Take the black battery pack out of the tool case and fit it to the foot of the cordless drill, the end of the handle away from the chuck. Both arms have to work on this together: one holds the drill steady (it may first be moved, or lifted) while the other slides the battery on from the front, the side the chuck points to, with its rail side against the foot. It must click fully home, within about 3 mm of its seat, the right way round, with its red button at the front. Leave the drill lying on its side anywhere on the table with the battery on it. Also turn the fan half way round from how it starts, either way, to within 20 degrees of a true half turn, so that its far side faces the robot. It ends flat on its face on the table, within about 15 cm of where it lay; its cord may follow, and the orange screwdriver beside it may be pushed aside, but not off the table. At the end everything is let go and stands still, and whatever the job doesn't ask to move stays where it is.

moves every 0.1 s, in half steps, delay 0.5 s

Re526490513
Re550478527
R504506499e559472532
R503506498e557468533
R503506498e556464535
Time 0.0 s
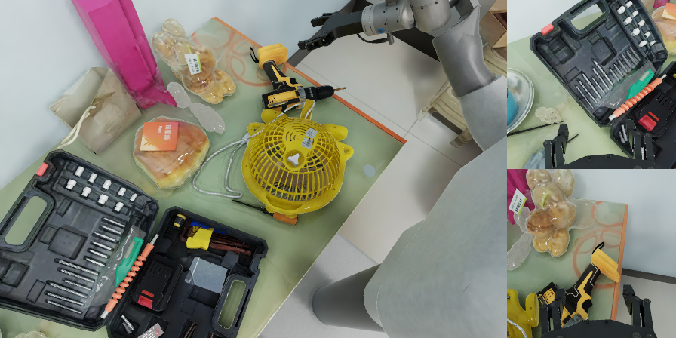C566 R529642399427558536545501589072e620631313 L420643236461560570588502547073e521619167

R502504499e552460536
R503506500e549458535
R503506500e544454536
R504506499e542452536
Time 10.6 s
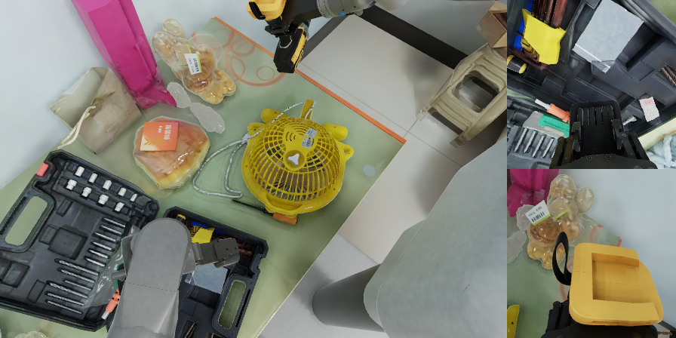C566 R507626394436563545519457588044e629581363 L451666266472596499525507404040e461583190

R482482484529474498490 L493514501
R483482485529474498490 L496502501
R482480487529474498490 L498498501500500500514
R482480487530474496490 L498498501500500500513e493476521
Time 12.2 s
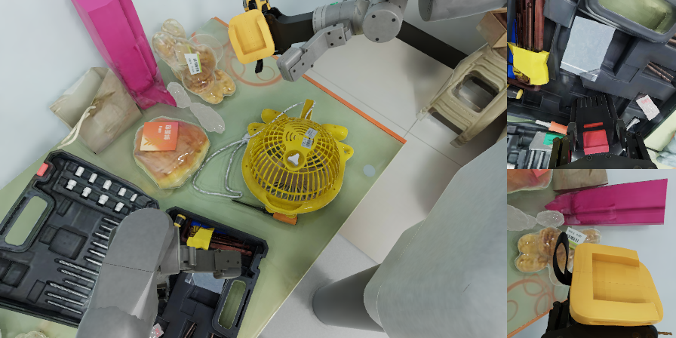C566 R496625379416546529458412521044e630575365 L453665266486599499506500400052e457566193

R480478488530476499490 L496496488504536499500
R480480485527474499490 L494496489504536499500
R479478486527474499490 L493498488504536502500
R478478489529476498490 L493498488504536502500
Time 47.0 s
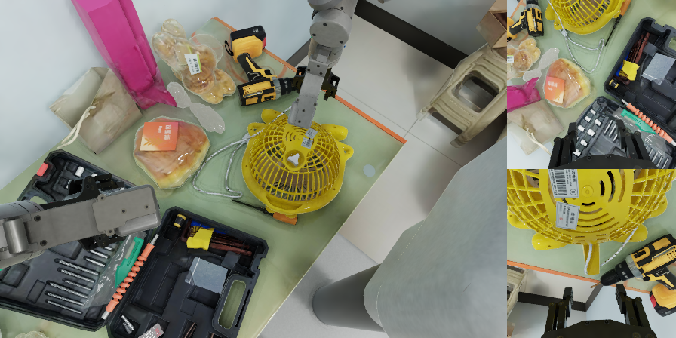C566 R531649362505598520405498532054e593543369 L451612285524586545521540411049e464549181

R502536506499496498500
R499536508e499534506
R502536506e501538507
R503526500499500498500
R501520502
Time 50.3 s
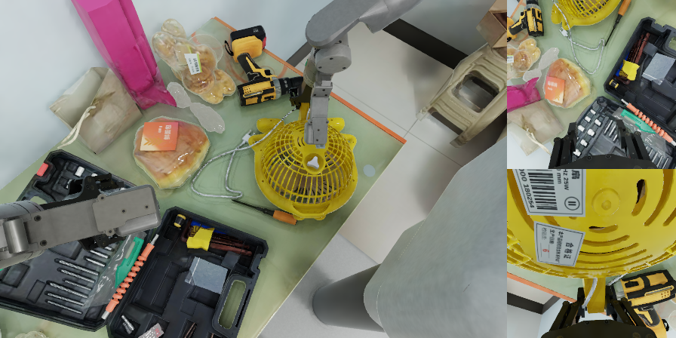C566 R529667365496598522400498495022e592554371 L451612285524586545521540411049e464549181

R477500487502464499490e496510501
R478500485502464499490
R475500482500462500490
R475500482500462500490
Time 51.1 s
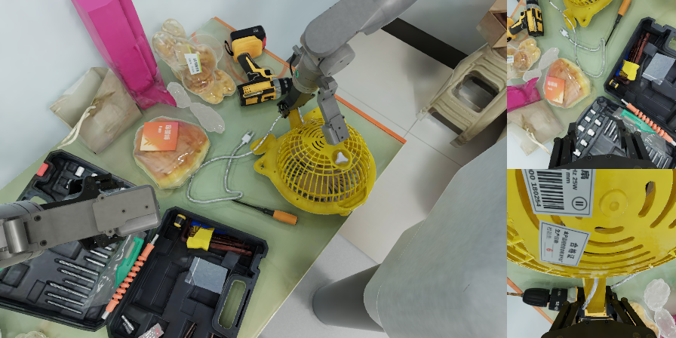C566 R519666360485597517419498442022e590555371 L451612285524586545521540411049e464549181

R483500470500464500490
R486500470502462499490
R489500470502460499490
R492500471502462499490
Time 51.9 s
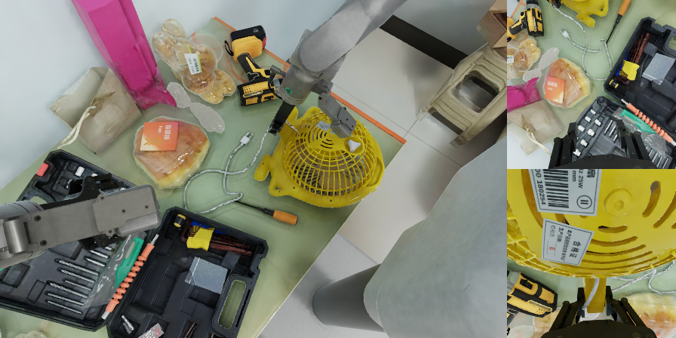C566 R510666349478597507463499407022e584555370 L451612285524586545521540411049e464549181

R505500468500462500490
R503500469502462499490
R504500473503462500490
R503498475503462500490
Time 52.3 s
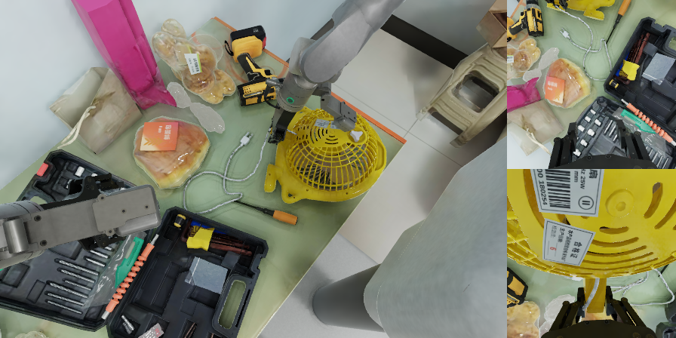C566 R508666343477597502491500400022e582555369 L451612285524586545521540411049e464549181

R505498478502462499490
R505498478502462499490e496500498
R508498481503462500490e497500500
R507500477500464500490
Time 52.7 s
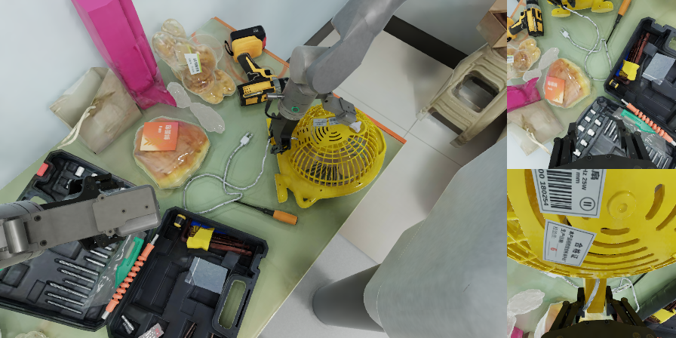C566 R509666336477597495520500402022e580555369 L451612285524586545521540411049e464549181

R509500480500462500490
R508498484501462502490
R512498486503462500490e499494498
R513498487503462500490e500498500
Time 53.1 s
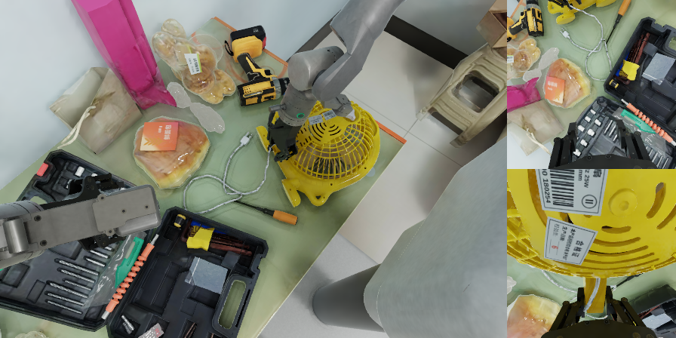C566 R510666331480597490547501412022e578553368 L451612285524586545521540411049e464549181

R514498486501464502490
R516498488500462500490
R515498493500464500490
R512498498501472502490e507502502
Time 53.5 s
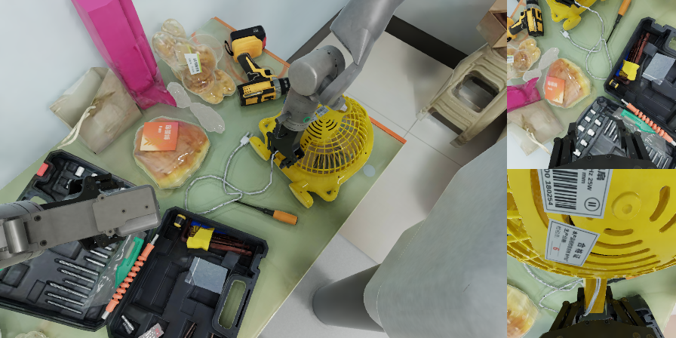C566 R512667327484598485570501429022e576551367 L451612285524586545521540411049e464549181

R510498500501478502490e509508505
R509500495500480500490
R512500496500476500490
R512498498501474502490
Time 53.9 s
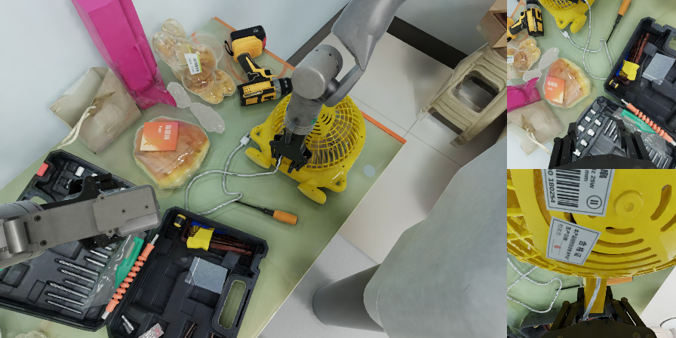C566 R515667324488598481587501451022e575549367 L451612285524586545521540411049e464549181

R507498502501484502490
hold
hold
hold
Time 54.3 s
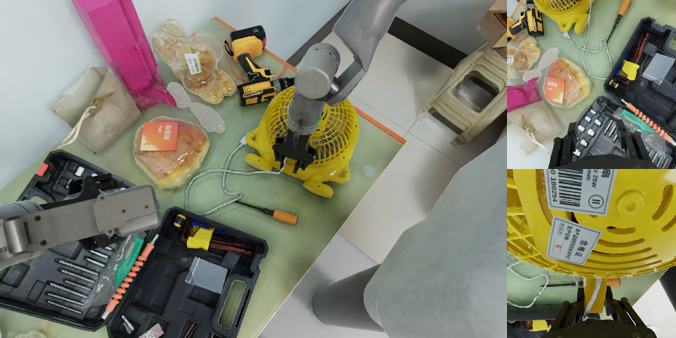C566 R518667323492598480595501468022e576549367 L451612285524586545521540411049e464549181

hold
hold
hold
hold
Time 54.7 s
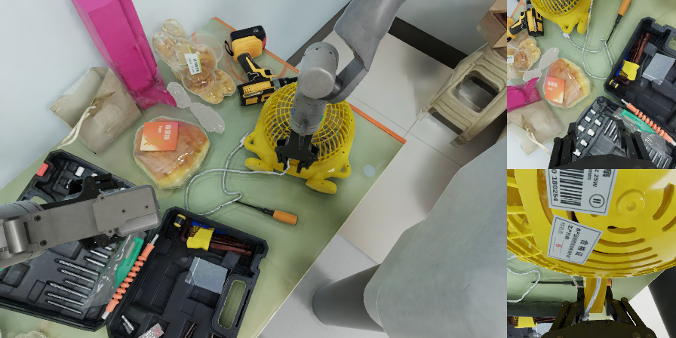C566 R519667323493598479597502476022e575547366 L451612285524586545521540411049e464549181

R500500500500500500525
R500500500500500500525
R502500499500500500521
R502500499500500500505
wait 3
R503470507
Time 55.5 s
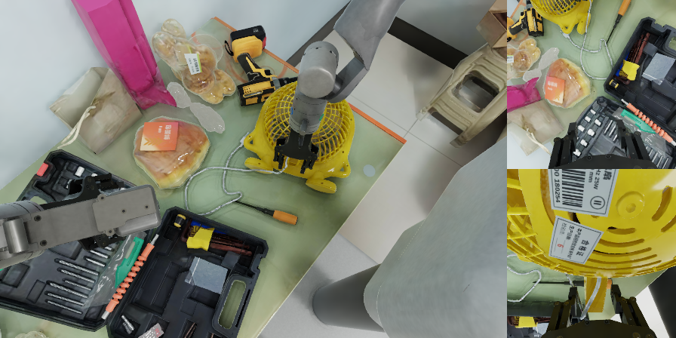C566 R519666323493598480597502477044e575547366 L451612285524586545521540411050e464549181

R506438513
R497418525503510500500
R492416532506516498500
R486420540507524497500
R482426545510530497500
R481428546512532496500
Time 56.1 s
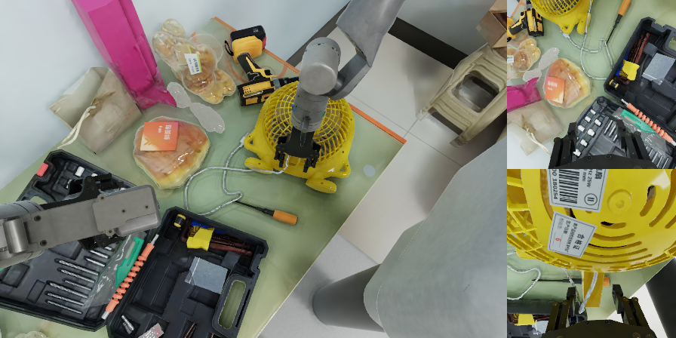C566 R520663324494598480597501477046e577545366 L451612285524586545521540411050e464549181

R482428545512532496500e517482496
R486456527507518499500e513496500
R491486505
hold
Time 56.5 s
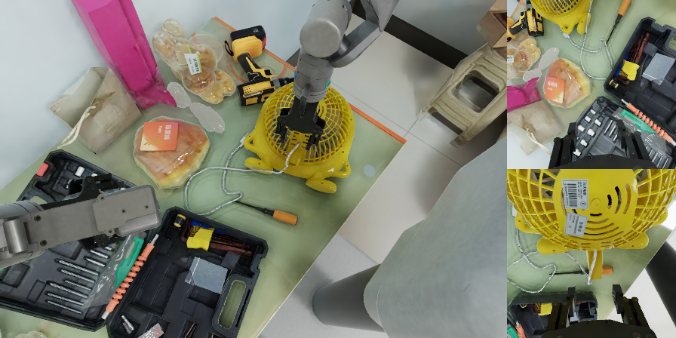C566 R519647331494599485593500463046e584536365 L451612285524586545521540411050e464549181

hold
hold
hold
hold
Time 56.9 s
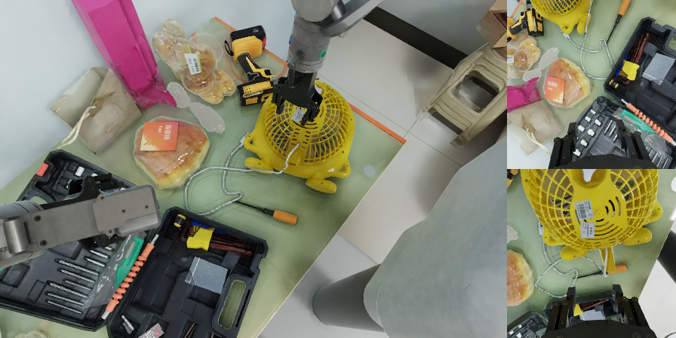C566 R517637338495600492586501448046e587532364 L451612285524586545521540411050e464549181

hold
hold
hold
hold
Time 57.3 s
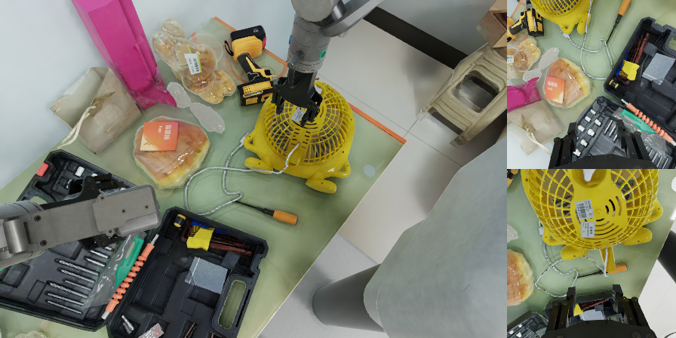C566 R517637338495600492586501448046e587532364 L451612285524586545521540411050e464549181

hold
hold
hold
hold
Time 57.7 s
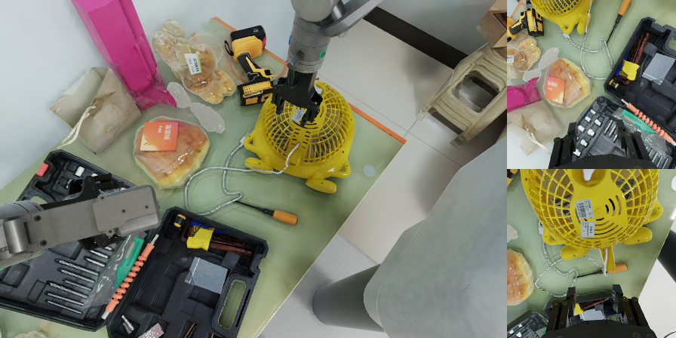C566 R517637338495600492586500448046e587532364 L451612285524586545521540411050e464549181

done
